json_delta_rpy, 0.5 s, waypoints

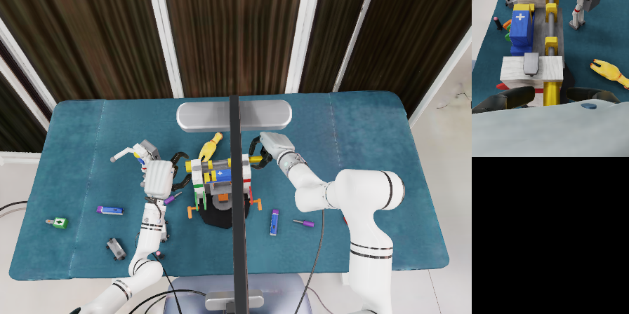R 506 -77 242, -4 71 -70, 100 6 0, 35, tips -10 96 123, -26 124 149, -24 69 86, -40 74 74, -55 78 62. L 496 116 240, 56 -68 -48, 69 6 72, 48, tips -11 89 128, 3 130 152, 10 72 83, 28 75 80, 45 79 71. Camera -43 0 1238, 49 -2 -87, -6 -100 -1

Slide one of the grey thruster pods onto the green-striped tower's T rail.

{"right": {"position": {"x": 1.5, "y": -3.8, "z": 0.7}, "rotation": {"roll": 0.0, "pitch": 0.0, "yaw": -0.5}, "grip": 0.42, "thumb": {"thumb_x": -0.3, "thumb_y": -0.7, "thumb_z": 0.9}, "index": {"index_x": 0.0, "index_y": 0.9, "index_z": 0.2}}, "left": {"position": {"x": 0.6, "y": 1.2, "z": 0.4}, "rotation": {"roll": -0.1, "pitch": -0.1, "yaw": 0.2}, "grip": 0.55, "thumb": {"thumb_x": 0.1, "thumb_y": -0.9, "thumb_z": 0.9}, "index": {"index_x": 0.0, "index_y": 1.1, "index_z": 0.1}}}
